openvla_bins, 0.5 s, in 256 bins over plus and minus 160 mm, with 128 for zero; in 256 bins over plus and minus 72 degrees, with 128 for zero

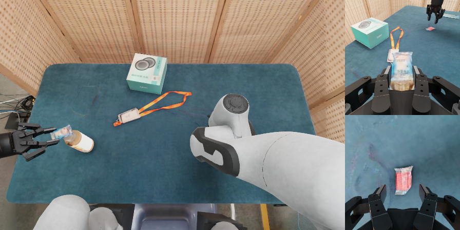R 172 89 813, 0 37 93, -51 80 -32, 57. L -425 75 655, 76 -15 63, 44 84 -33, 35. Camera 859, 1 -37 -93

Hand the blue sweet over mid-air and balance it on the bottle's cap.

127 138 155 127 128 129 172 128 133 142 128 128 129 62
